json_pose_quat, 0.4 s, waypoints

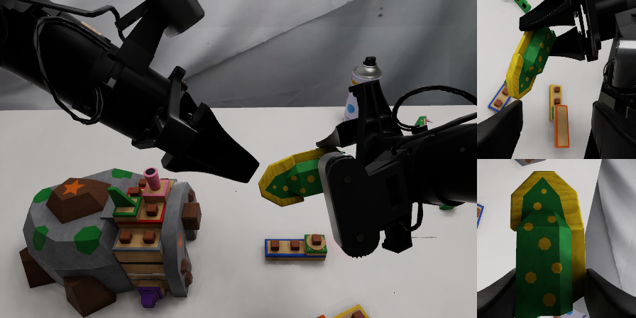R 294 -113 208, 69 38 -62, 59 20 78, 49. L 246 4 275, 1 -75 -66, -86 -34 38, 55. Camera 27 -15 471, 73 4 -68, 0 -100 -5
{"right": {"position": [0.294, -0.113, 0.208], "rotation": [0.199, 0.498, 0.749, 0.389], "gripper": 0.049}, "left": {"position": [0.246, 0.004, 0.275], "rotation": [0.356, 0.793, -0.450, 0.207], "gripper": 0.055}}

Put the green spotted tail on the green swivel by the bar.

{"right": {"position": [0.272, -0.110, 0.238], "rotation": [0.256, 0.388, 0.791, 0.399], "gripper": 0.036}, "left": {"position": [0.255, -0.024, 0.287], "rotation": [0.412, 0.721, -0.491, 0.264], "gripper": 0.053}}
